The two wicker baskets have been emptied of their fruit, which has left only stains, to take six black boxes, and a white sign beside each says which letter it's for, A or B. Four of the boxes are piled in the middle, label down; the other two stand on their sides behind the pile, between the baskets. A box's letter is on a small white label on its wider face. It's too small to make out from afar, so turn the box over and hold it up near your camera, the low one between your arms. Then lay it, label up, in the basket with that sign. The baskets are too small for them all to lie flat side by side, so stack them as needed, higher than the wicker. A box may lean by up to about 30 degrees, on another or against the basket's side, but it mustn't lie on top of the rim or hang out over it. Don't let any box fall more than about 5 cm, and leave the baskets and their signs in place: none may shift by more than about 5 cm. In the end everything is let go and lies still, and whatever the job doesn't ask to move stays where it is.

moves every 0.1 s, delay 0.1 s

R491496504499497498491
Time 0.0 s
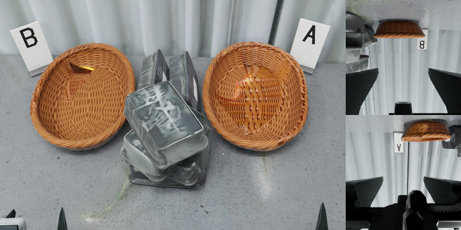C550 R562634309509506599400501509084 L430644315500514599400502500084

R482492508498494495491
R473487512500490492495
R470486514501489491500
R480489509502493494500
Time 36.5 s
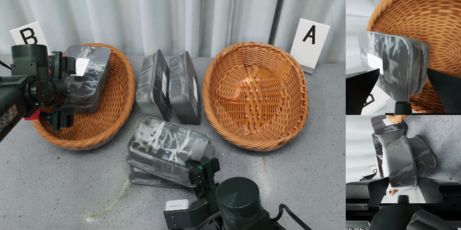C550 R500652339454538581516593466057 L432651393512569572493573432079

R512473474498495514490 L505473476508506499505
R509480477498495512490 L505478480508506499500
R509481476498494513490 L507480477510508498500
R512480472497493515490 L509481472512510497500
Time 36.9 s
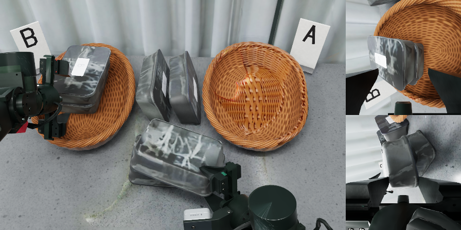C550 R506644330446534577506593463057 L433645383517564575490577436083

R512481473497493514490 L510480473512511497500
R510482473496493514490 L510478473513511497500
R511483471495493514490 L511480470514512497500
R511483471495493513490 L511481470513512497500
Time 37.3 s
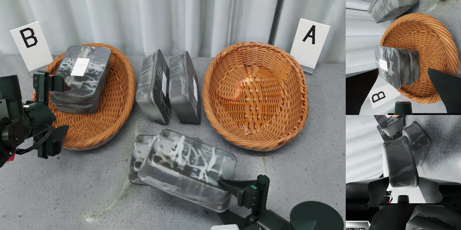C550 R512640320436529571494590457057 L435641370528555578487583446083

R511483471495492513490 L512480470514512496500
R512484470494492513490 L512480468514512496500
R511485470494492512490 L512480469513512496500
R505490481484497518490 L512480468513512495500
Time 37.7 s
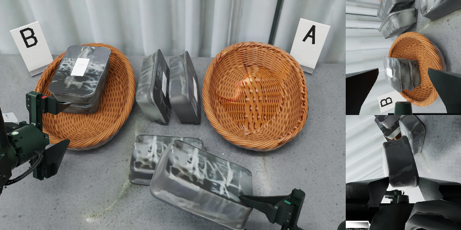C550 R519635309427524564483585449057 L439638358540544580486590458083

R499494491476502522490 L512481467513512495500
R498494498474506523490 L512481469512511496500
R498492500484505516490 L509483481510508497500
R499491500487504514490 L507486484509507498500
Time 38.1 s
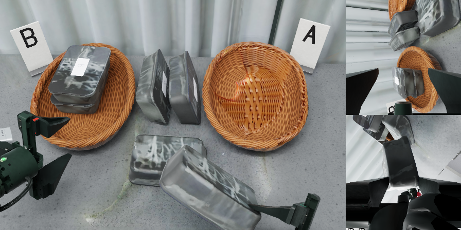C550 R520635306424524560464561429057 L442634346552533579488594469083

R499491500488504513490 L506487483508507498500
R499492500489503513490 L507486483508507498500
R499492501491503511490 L507487486508506498500
R499491500494502509490 L506489488507506498500
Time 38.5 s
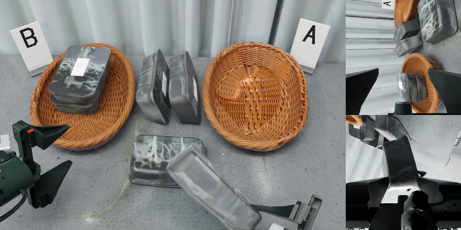C550 R520636306424524560452541422057 L444632340557527577489596474083

R499491501496502507490 L505489490507505499500
R499491501496501506490 L504489491506504499500
R499492501497501506490 L504489491506504499500
R499491500497501506490 L504490491506504499500
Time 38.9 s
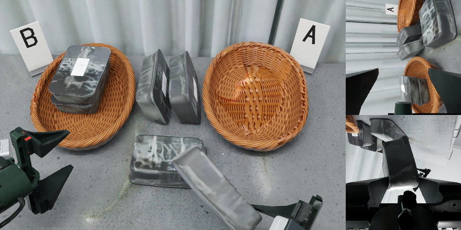C550 R520636306424524560447528420057 L445631337560524576491597477083

R499491500498501505490 L504491492506504499500
R498491500483505517490 L504491495505503500500
R499491501468509529490 L503491497504503500500
R499491501460512536490 L503492497504503500500
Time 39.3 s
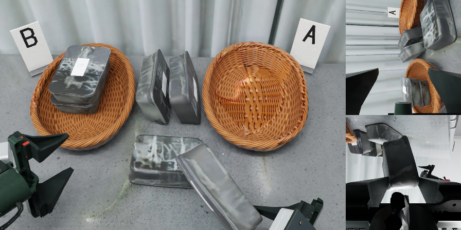C550 R520636306424524560440505421057 L445631335562522576491597479083

R499491501458513537490 L503492498504502500500
R499490501475508524490 L502492498504502500500
R499490501491503511490 L502492498504502501500
R499490501501500503490 L502494498503502500500
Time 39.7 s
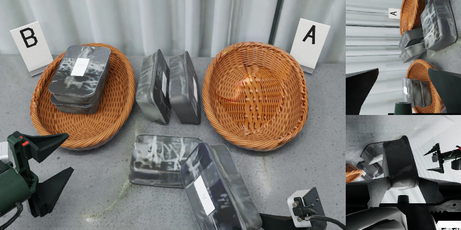C550 R520637305424524560437450440057 L446630335563521575491598480083

R499490501504499501490 L501496499
R499491501504499501490 L500497500
R499491501504499501490
R499492501504500500490
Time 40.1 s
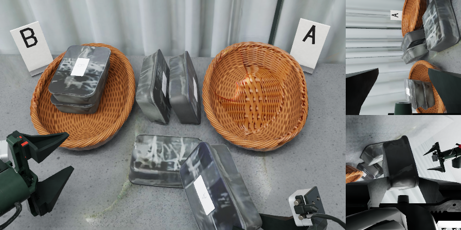C550 R519636305423523560438449440057 L446629335564519575491598482083

R499495500
R501498501
hold
hold
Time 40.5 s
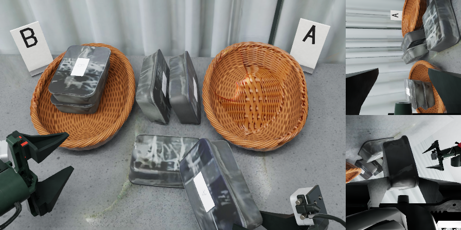C550 R519634305423522560438450439057 L446629335564519575491598482083

hold
R503498510497502502490 L506502505503498504500
R507497520494504505490 L512505509506497507500
R510495529490506508490 L516508514508496510500
R511493532489507510490 L518510517509495512500
R507494522492505508490 L511507512507495509500
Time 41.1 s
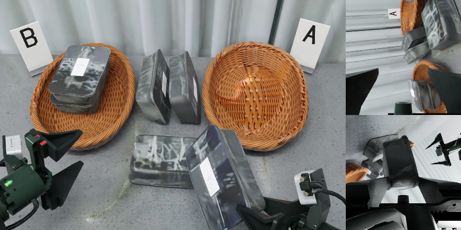C550 R522634314426523563438441448057 L451631338560519577482598490083

R507495522492505508490 L511507513507495510496
R509495529490506509490 L516509516508494512500
R509496526491506508490 L514509513506495511500
R509496526491506509490 L513509514507494512500
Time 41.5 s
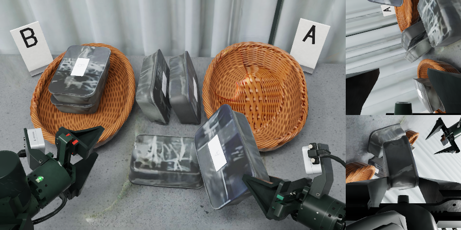C550 R525632324429523566441430460057 L458633344554519582470595498080

R511497531489507510490 L517510516508494513500
R510497526490506508490 L513508514507495511500
R510498526490507509490 L512506515507495512495
R511500531488508510490 L517506517508494514495
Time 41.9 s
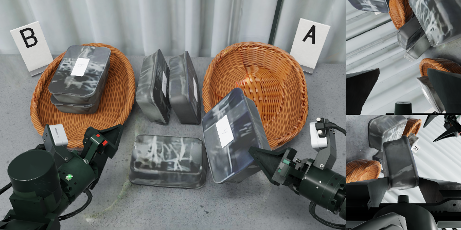C550 R529630334432524569446420473057 L464637349548520586456590503079

R510501526490507509490 L514506513506495512500
R510500526490507509490 L513506514506495512500
R510500531489508511490 L516508517506494514500
R509502525490507508490 L514508513505495512500
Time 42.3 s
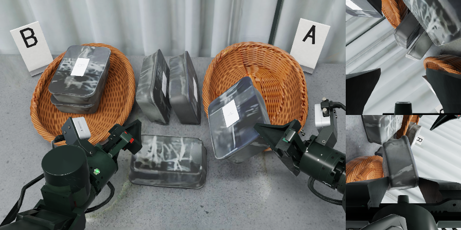C550 R532630345435525572454412488057 L470639355540520589442581508076

R510503526490507509490 L513508513505495513500
R512503531488508511490 L516509516506494515500
R510504525490507509490 L514508512504495513500
R509505525490507509490 L513508512503495513494
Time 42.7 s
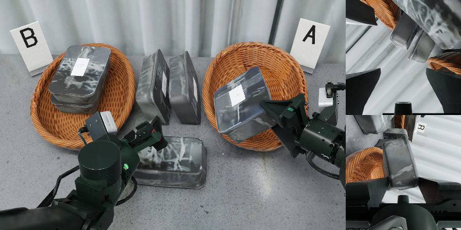C550 R535629357439526575463407503057 L477642360533520592429570510076

R511505531488508511490 L516510516504494515494
R510506524490507509490 L513511511502495513500
R510507524489508509490 L513511511502495514500
R510507530488509511490 L517511515503494516500
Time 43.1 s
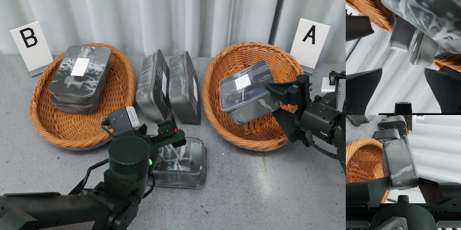C550 R538629367443528577475405516057 L483644365525520595418557509071

R509507524490508509490 L514513511501496513500
R509508524489508510490 L511513512501495512500
R511507531488509512490 L512514517501495514500
R510507525491507509490 L511514512500496511500
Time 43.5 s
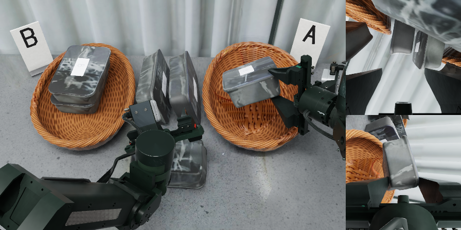C550 R541629377447530579488405528057 L489647371517520597410543507071

R510509524490508510490 L507516514499497509500
R511509530489509512490 L507518520499497509500
R509509524490508510490 L506518515498498507500
R510511524489508510490 L500513506498498504500
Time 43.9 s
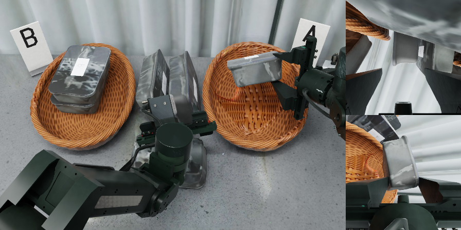C550 R544630388451531581503407537057 L493650378513520597406533505071

R510511527489509511490 L498508501499498502500
R509512520491507509490 L497507500
R507518515492506507490 L498507500
R506519515493505507490 L498506499
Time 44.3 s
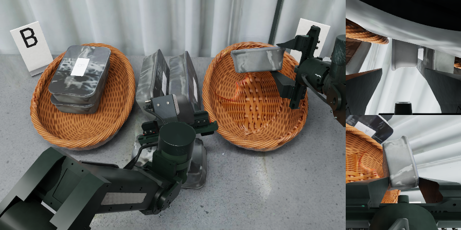C550 R547631397455534583516412545057 L493651379512520597405531505071

R505518513494504505490 L498506499
R504519507495503504490 L499505499
R503518504497502502490 L499505499
R503518503498502502490 L500503499
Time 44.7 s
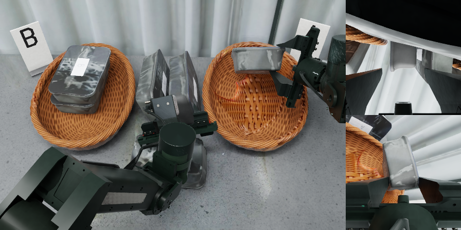C550 R548636401456535583523415548057 L493652379510521597405531504071

R502517502498502501490
R502515502
R502515501
R501516500
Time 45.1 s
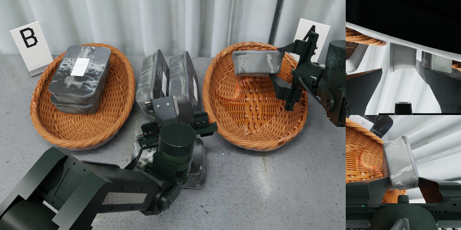C550 R549639401457535583524415548057 L493653379510521597405531503071

R500515500
R501512501
R501509501
R501508500
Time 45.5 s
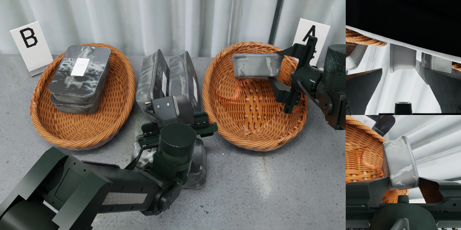C550 R549641401457535583524416548057 L493653379510521597405531503071

R500508500
R500508500
R501508500
R501507500
R500504500
R500503500
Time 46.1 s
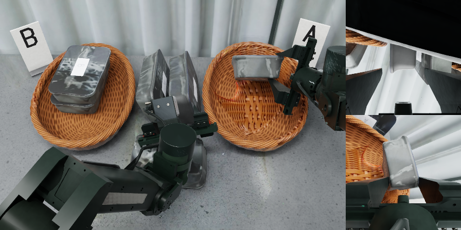C550 R549642401457536583524416548057 L493653379510521597405531503071

R500503500
R500502500
R500502499
R500503499
R500502499
R500502499
R500502499
R500502499
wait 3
R500501500499500500514 L501501511
R500500500499500500506 L502503521
R500502499494500498522 L501503525
R500500499491499495516 L501502523
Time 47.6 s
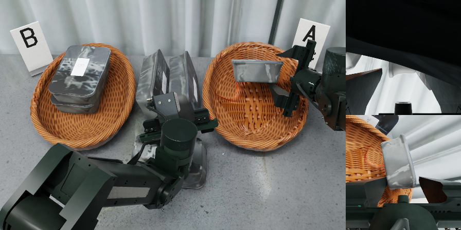C550 R549644401457539582524418552067 L493654384510522597405531503071

R499504497489499492509 L502502517
R497510495488499492500 L502501512
R496516494487499492500 L501499507500501500460
R496517494488499492500 L501499504500501500460
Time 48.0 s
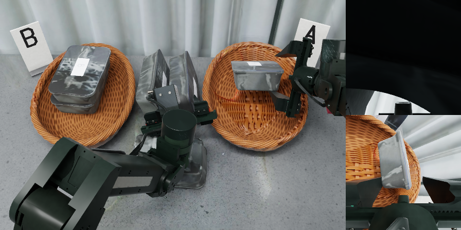C550 R549647399461555574518426565079 L494656389510522597405531503064

R497518495488500491500 L500498502500500500460
R498518497488500491500 L500498502500500500460
R498519498488499492500 L500499502500500500460
R498519498488499492500 L500499502500500500460
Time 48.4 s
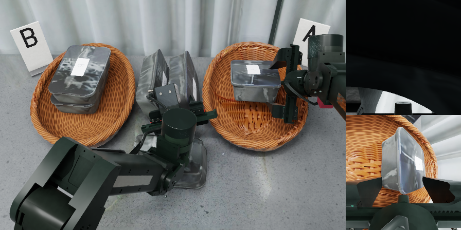C550 R547654397467571562511437577079 L494655390510522597405531503049

R501510495493500495500 L498491498
R503499492498500497500 L496484495
R507488491 L492474488
R509479491503500499500 L490465483502501499490
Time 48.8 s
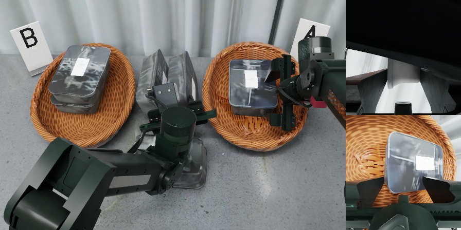C550 R547660393470579553507447584079 L493653388510524597405530502049

R508482495504500499500 L493472488502501498490
R506482493504499500500 L493477484502504497490
R505479491504499500500 L490482475500506497490
R504476492505498500500 L490478476501506496490
